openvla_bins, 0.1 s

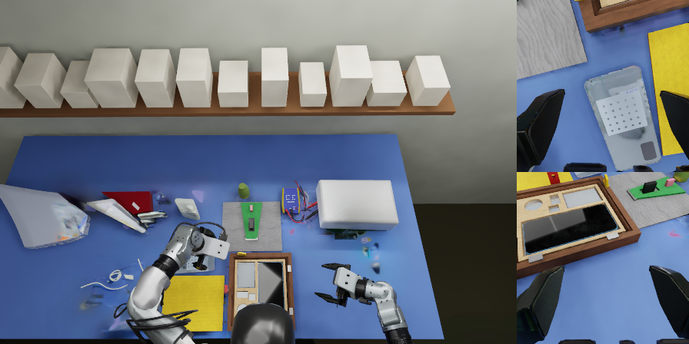R 185 313 965, -81 -2 59, 34 -83 45, 75. L -151 253 1028, 22 49 84, -25 86 -44, 81. Camera 1095, -1 -46 -89

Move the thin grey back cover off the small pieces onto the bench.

128 128 128 128 128 128 234 115 130 127 127 120 115 255
